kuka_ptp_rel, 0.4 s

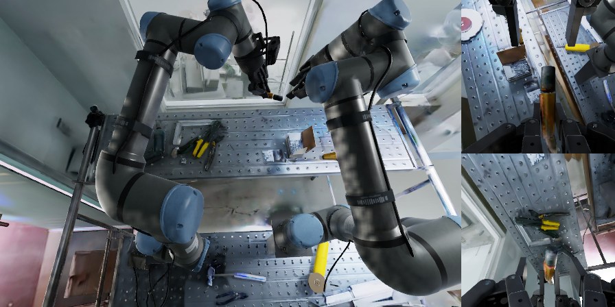R joints -77 -72 -84 -98 113 125, 387 -221 978, 17 44 -88, -94 34 -1, 50. L joints -110 -98 -61 -110 62 87, 408 -144 944, -15 -44 -88, -95 32 0, 18. Camera -117 -4 1531, 46 -2 -89, -4 -100 0

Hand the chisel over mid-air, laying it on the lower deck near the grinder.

R: PTP_REL {A1 0.51, A2 0.10, A3 0.25, A4 -0.16, A5 -0.12, A6 0.74}
R: GRIP(49.8)
L: PTP_REL {A1 -0.35, A2 -0.35, A3 0.67, A4 -0.25, A5 0.01, A6 0.11}
L: GRIP(0.2)
